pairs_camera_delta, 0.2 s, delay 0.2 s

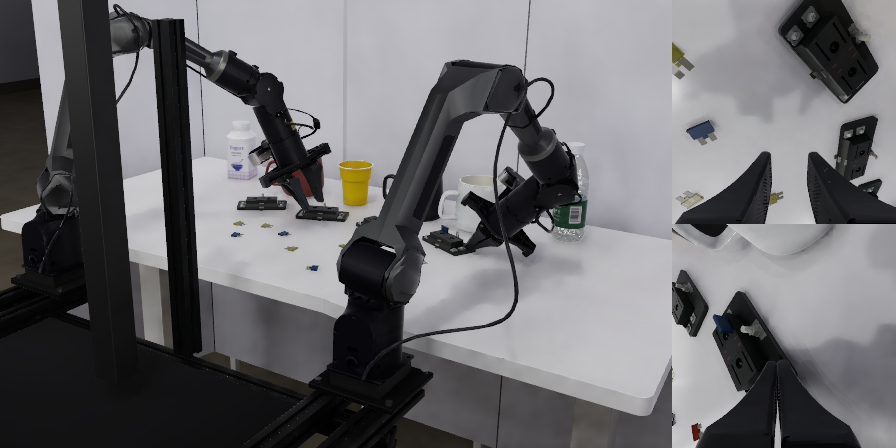R 239 31 1421, -46 47 75, 76 64 7, 0. L -46 -44 1513, 38 87 30, 79 -48 38, 24. Camera 500, 0 -95 -32

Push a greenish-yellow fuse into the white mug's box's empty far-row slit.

R: position x=-1 y=-3 z=+0 rotation rx=+0.6 ry=-0.1 rz=+0.6 | L: position x=-78 y=+5 z=+23 rotation rx=-24.7 ry=-27.5 rz=-10.8 grip=+4
